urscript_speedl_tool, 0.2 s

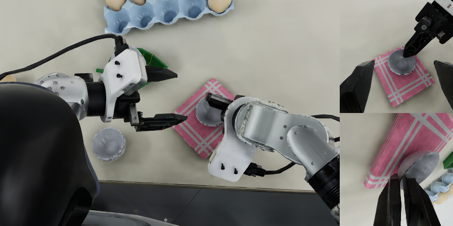R -78 697 296, -37 81 46, -82 -51 24, 4. L -146 616 294, 84 51 18, 21 -1 -98, 67. Camera 727, -22 89 39, 97 24 0

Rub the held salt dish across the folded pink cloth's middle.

speedl(in_tool([-0.019, 0.071, -0.078, 0.01, 0.02, 0.00]), a=5) # right
rq_move(255) # right
speedl(in_tool([-0.002, -0.004, 0.023, 0.00, 0.00, 0.00]), a=5) # left
rq_move(30) # left
